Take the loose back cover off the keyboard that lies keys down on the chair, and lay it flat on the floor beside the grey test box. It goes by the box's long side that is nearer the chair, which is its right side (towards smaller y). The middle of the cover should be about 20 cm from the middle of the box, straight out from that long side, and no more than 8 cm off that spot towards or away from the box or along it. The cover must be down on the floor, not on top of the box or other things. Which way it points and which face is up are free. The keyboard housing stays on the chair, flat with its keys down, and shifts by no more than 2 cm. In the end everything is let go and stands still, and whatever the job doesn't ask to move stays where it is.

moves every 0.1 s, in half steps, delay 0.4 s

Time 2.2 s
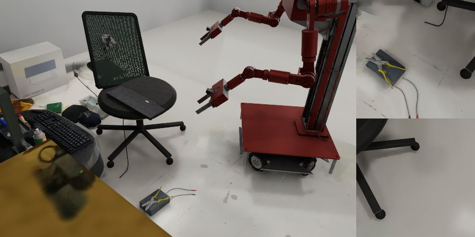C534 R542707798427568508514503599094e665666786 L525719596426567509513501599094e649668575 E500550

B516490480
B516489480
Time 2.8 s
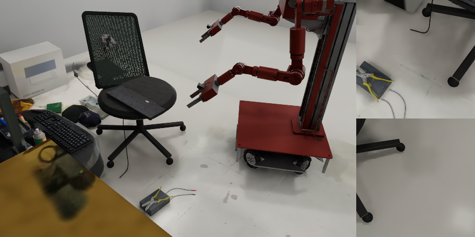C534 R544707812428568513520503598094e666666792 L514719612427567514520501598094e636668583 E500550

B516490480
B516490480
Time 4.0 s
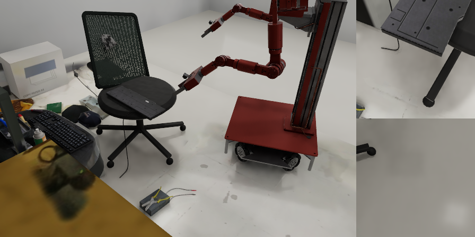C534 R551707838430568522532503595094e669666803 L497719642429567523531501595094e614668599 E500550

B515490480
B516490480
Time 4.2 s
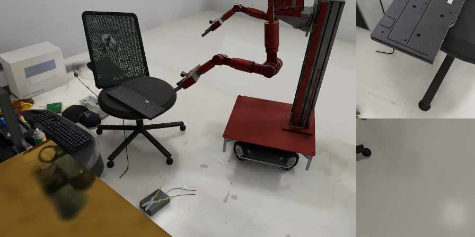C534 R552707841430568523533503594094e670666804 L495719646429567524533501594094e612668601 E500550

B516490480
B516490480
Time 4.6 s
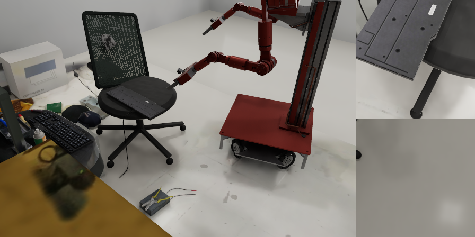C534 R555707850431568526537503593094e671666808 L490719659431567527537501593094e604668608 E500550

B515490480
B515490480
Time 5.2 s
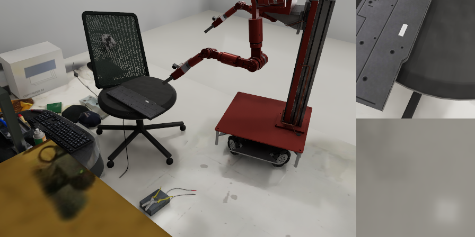C534 R560707862433568530543503590094e674666813 L483719675432567531543501590094e595668617 E500550

B507495491
hold
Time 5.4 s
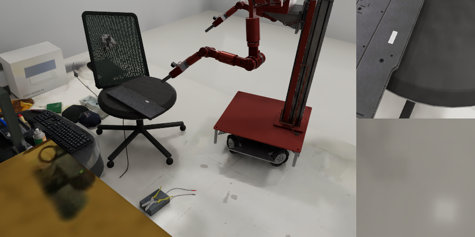C534 R562707866434568531545503589094e674666815 L482719680433567532544501590094e592668621 E500550

hold
hold
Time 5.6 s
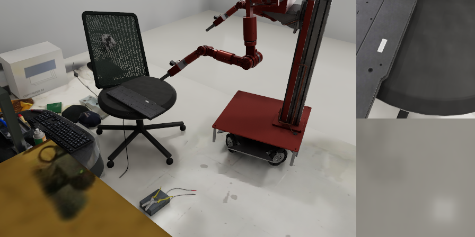C534 R564707870434568532546503589094e675666816 L480719686434567534546501589094e589668623 E500550

hold
hold
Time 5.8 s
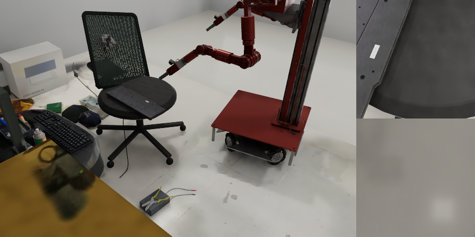C534 R565707871434568533547503588094e676666817 L479719687434567534547501588094e588668625 E500550

E635499
E635499
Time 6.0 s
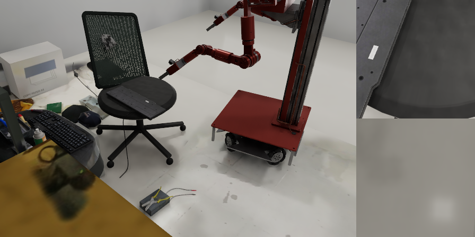C534 R565707872434568533547503588094e676666817 L479719688434567534547501588094e588668625 E500550

E592499
E527499
hold
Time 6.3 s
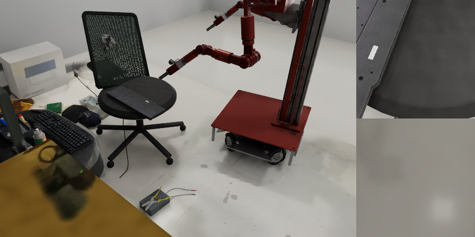C534 R565707872434568533547503588094e676666817 L479719688434567534547501588094e588668625 E505550

hold
L482494501502502502494
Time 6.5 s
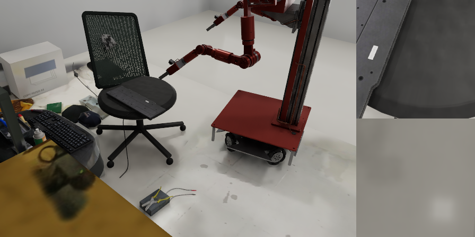C534 R565707872434568533547503588094e676666817 L479719688434567534547501588094e588668625 E524550

L464488501502502502494
L428476500504506506483
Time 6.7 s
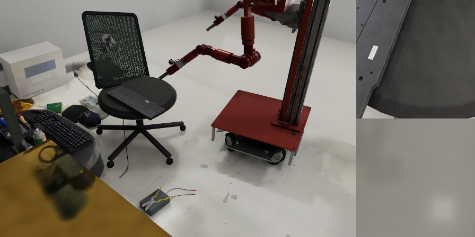C534 R565707872434568533547503588094e676666817 L479719688434567534547501588094e588668625 E527550

L400468501506508508485
L384460499506508510479
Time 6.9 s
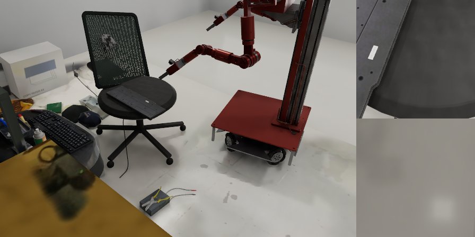C534 R565707872434568533547503588094e676666817 L479719688434566535548501588091e586668625 E527550

L382460501508510512483
L380458501508510512477
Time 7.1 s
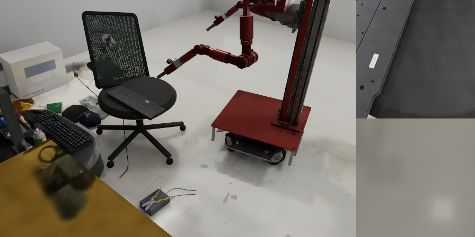C534 R565707872434568533547503588094e676666817 L472717689434565537549500587081e580667623 E527550

L380458499508510510482
L392460499506508508482
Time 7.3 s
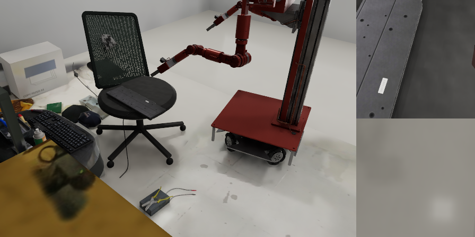C534 R565707872434568533547503588094e676666817 L463714688433563540551500586072e572664621 E527550

L404466497506506508487
L436474500504504506490
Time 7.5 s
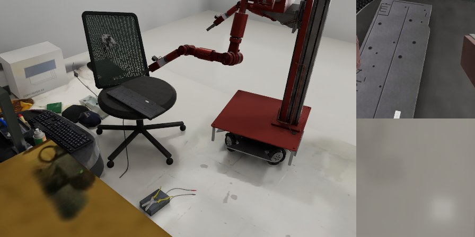C534 R565707872434568533547503588094e676666817 L447710689432558545555499583051e558658619 E527550

L460480497502502504494
L484492500
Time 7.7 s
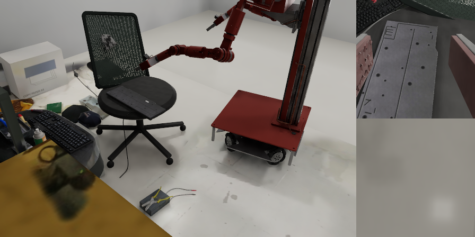C534 R565707872434568533547503588094e676666817 L436706688432555549558499582039e547651618 E527550

L494498498
hold
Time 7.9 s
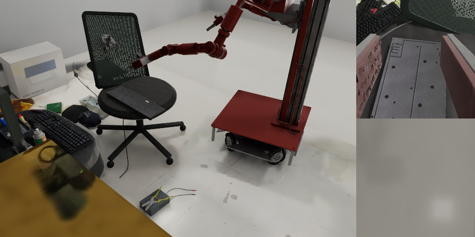C534 R565707872434568533547503588094e676666817 L430703689432552551559499581034e540647618 E527550

hold
hold
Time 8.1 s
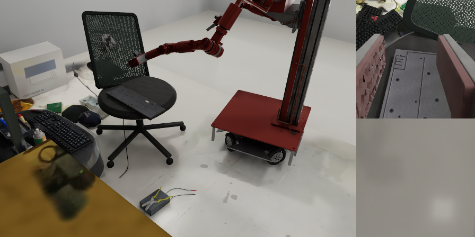C534 R565707872435568533547503588094e676666817 L426702689432551552560499580031e537643618 E527550

hold
R500514500e500514500 L500514500e500514500
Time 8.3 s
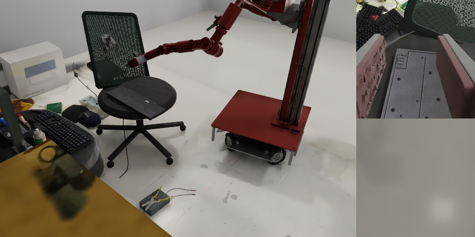C534 R565707872435568533547503588094e676666817 L426702689432551552560499580031e536643618 E527550

R500528498e500528500 L500528500e500528500
R500538500e500532498 L500536500e500534502
R500536500e500538500 L500534502e500536498
R500536500e500540500 L500536500e500540498
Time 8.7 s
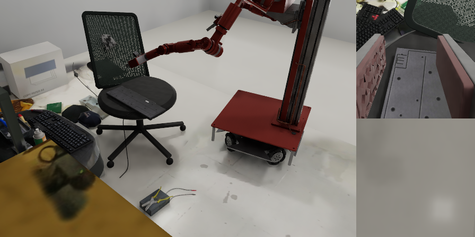C534 R565707872434568533547503588094e676667817 L426702689432551552560499580030e536643618 E527550

R500536500e500536500 L500536500e500538500
R500536500e500536500 L500536500e500536500
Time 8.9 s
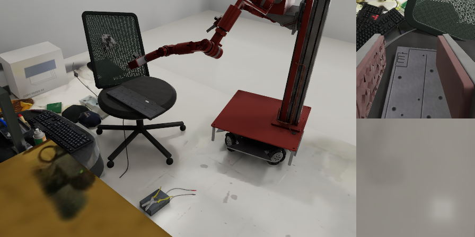C534 R565710872435568533547503588094e676669817 L426705689432551552560499580030e536646618 E527550

R500536500e500536500 L500536500e500536500
R500536500e500536500 L500538500e500536500
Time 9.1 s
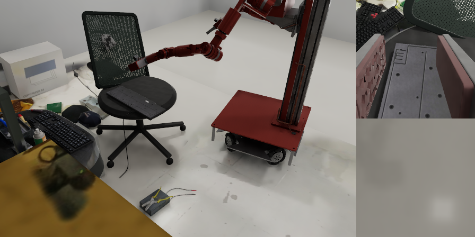C534 R565715872434568533547502588094e676674817 L426709689432551552560499580030e536650618 E527550

R500536500e500536500 L500536500e500536500
R500536500e500536500 L500536500e500536500
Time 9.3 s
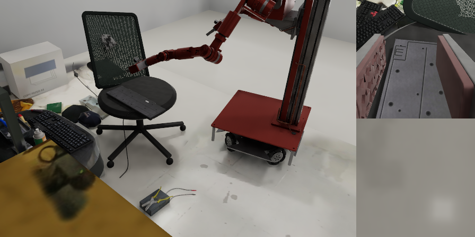C534 R565718872434568533547502588094e676677817 L426713689432551552560499580030e536654618 E527550

R500536500e500536500 L500536500e500536500
R500536500e500536500 L500536502e500536500
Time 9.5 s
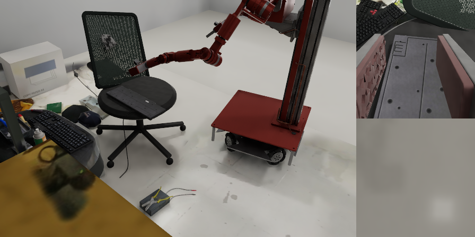C534 R565721872434568533547502588094e676680817 L426715689432551552560499580030e536657618 E527550

R500536500e500536500 L500536500e500536500
R500536500e500536500 L500536500e500536500
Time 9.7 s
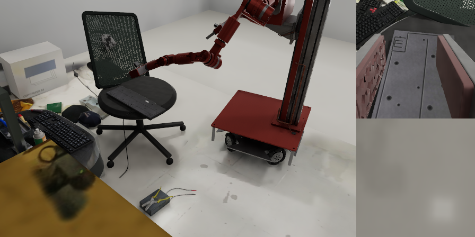C534 R565725872434568533547502588094e676684817 L426720689432551552560499580030e536661618 E527550

R500534500e500536500 L500536500e500536500
R500534500e500534500 L502536500e500536500
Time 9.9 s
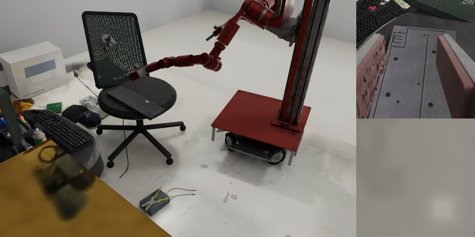C534 R565729872434568533547502588094e676688817 L426723689432551552560499580030e536665618 E527550

R500536500e500534500 L500536500e500536500
R500536500e500536500 L500536500e500536500
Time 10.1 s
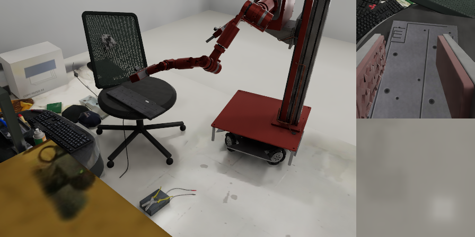C534 R565732872434568533547502588094e676691817 L426726689432551552560499580030e536667618 E527550

R500536500e500536500 L500536500e500536500
R500536500e500536500 L500536500e500536500
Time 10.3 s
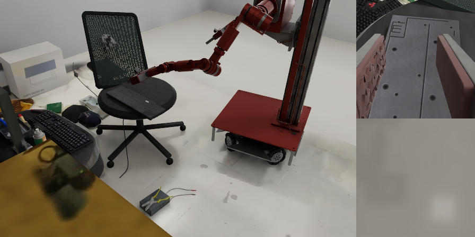C534 R565735871434568533547502588094e676694817 L426729689432551552560499580030e536671618 E527550

R500536500e500536500 L500536502e500536500
R500536500e500536500 L500536500e500536500
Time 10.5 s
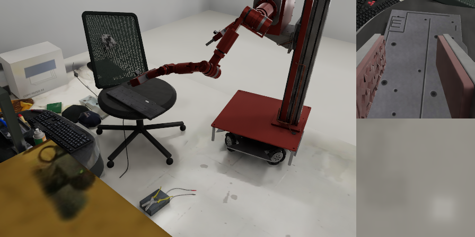C534 R565739871434568533547502588094e676698817 L426734689432551552560499580030e536675618 E527550

R500536500e500536500 L500536500e500536500
R500536500e500536500 L500536500e500536500
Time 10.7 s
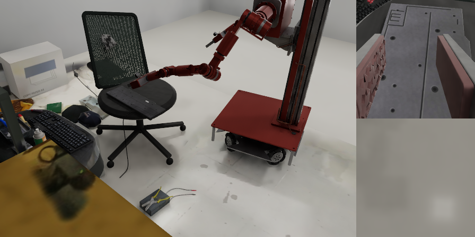C534 R565743871434568533547502588094e676702817 L426737689432551552560499580030e536678618 E527550

R500536500e500536500 L500536500e500536500
R500536500e500536500 L500536500e500536500
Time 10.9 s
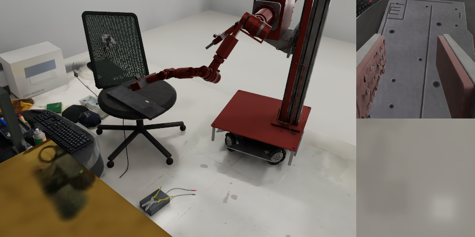C534 R565746871434568533547502588094e676705817 L426741689432551552560499580030e536682618 E527550

R500536500e500536500 L500536500e500536500
R500536500e500536500 L500536500e500536500
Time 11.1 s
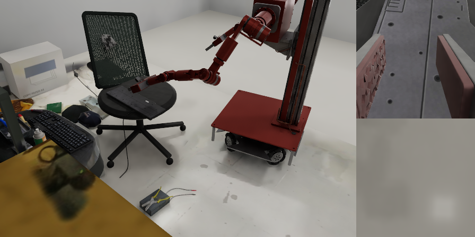C534 R565750871434568533547502588094e676709817 L426744689432551552560499580030e536685618 E527550

R500536500e500536500 L500536500e500536500
R500524500e500524500 L500524500e500524500
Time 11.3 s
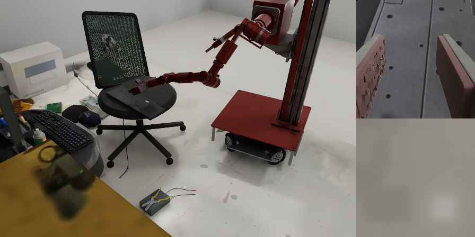C534 R565752871434568533547502588094e676712817 L426747689432551552560499580030e536688618 E527550

R500512500e500510500 L500512500e500512500
R500506500e500506500 L500506500e500506498
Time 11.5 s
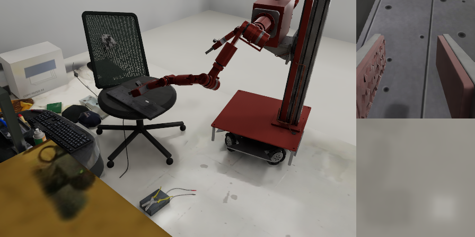C534 R565757871434568533547502588094e676716817 L426751689432551552560499580030e536693618 E527550

R500506500e500508500 L500506500e500508498
R500504500e500510502 L500506500e500508496
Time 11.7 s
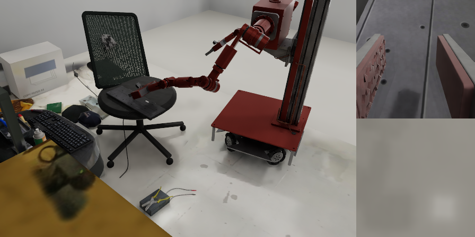C534 R565759871434568533547502588094e676718817 L426754689432551552560499580030e536695618 E527550

R500504500e498512502 L502506502e500510494
R498506500e500508500 L500506500e500508498
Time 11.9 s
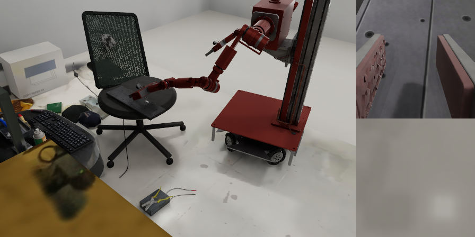C534 R565760872435568533547503588094e676719817 L426755689432552552560499580030e536695618 E527550

R500506500e500506500 L500506500e500506500
R500506500e500508500 L500506500e500508498
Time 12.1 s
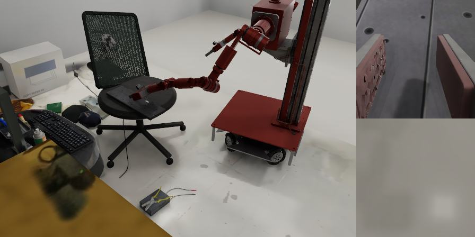C534 R565760872435568533547502588094e676719817 L426756689432552552560499580030e536696618 E527550

R500506500e500510500 L500506500e500510496
R500506500e500512500 L500506500e500510496
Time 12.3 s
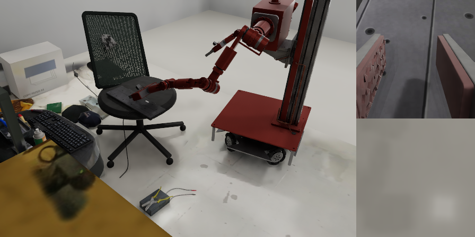C534 R565761871434568533547503588094e676720817 L426756689432551552560499580030e536697618 E527550

R500506500e500510500 L500508500e500508498
R500506500e500506500 L500506500e500506498
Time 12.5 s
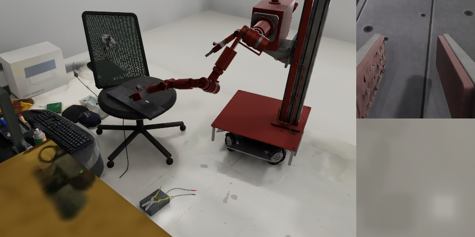C534 R565761871435568533547503588094e676720817 L426757689432552552560499580030e536697618 E527550

R500506500e500508500 L500506500e500508498
Re500508502 Le500508496
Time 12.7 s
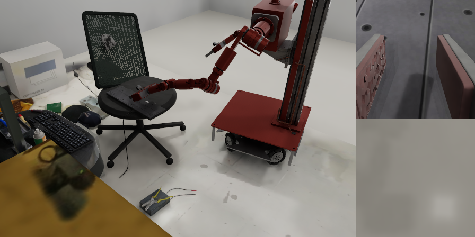C534 R565762871434568533547502588094e676721817 L426757689432551552560499580030e536697618 E527550

Re500508502 Le500506494
Re500508500 Le500506494
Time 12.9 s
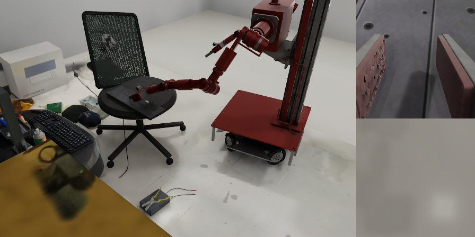C534 R565762871435568533547503588094e676721817 L426757689432551552560499580030e536698618 E527550

Re500508500 Le500506494
Re500508502 Le500506494
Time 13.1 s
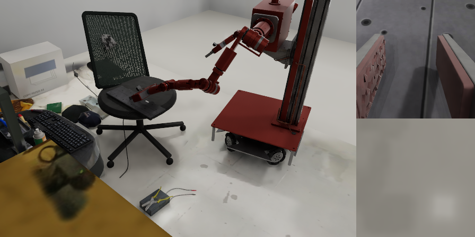C534 R565763872435568533547503588094e676721817 L427758689432552552560499580030e536698618 E527550

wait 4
L500504500
L500508500
L500508500
L500510500
L500510500
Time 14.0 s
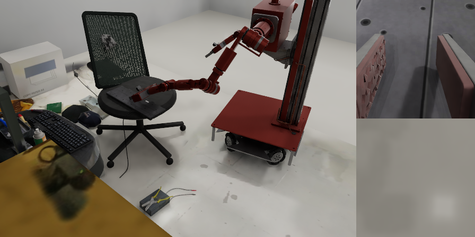C534 R565763871435568533547503588094e676721817 L426758689432551552560499580030e536698618 E527550

L500508500
L502508502
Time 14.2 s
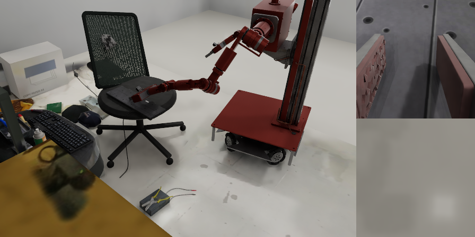C534 R565763871435568533547503588094e676721817 L426759689432551552560499580030e536698619 E527550

L502510502
L500510500
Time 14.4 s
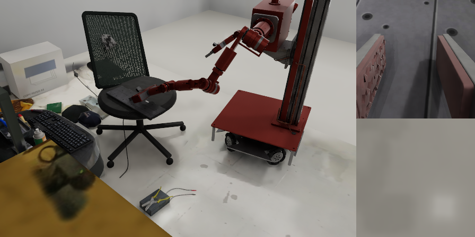C534 R565763871435568533547503588094e676721817 L426760689432551552560499580030e536698619 E527550

L500510500
L500500500
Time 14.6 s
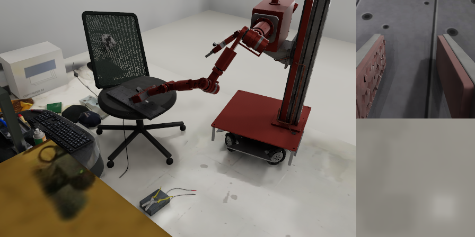C534 R565763871435568533547503588094e676721817 L426760689431551552560499580030e536698619 E527550

L500500500
L500504500
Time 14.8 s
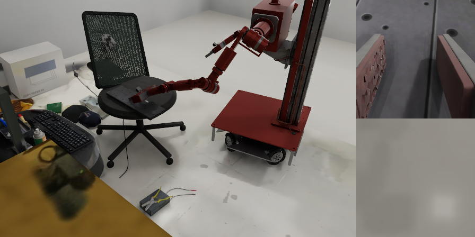C534 R565763871435568533547503588094e676721817 L425760689431550552560499580030e535697620 E527550

hold
hold
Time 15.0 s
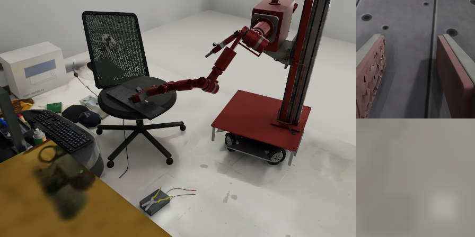C534 R565763871435568533547502588094e676721817 L425760689431550552560499580030e535697620 E527550

L502504498
L502508498
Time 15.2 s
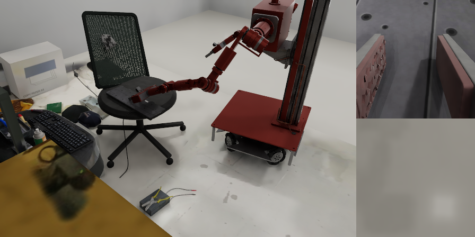C534 R565763871435568533547502588094e676721817 L425760689431550552560499580030e535697620 E527550

L500510500
L506506496
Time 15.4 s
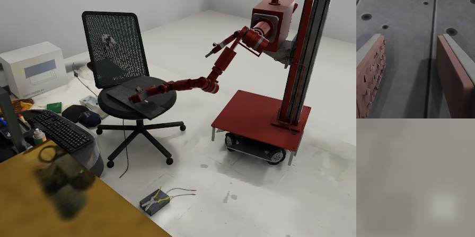C534 R565763871435568533547502588094e676721817 L425760689431550552560499580030e535697620 E527550

L512504490
L521506479
L527506473
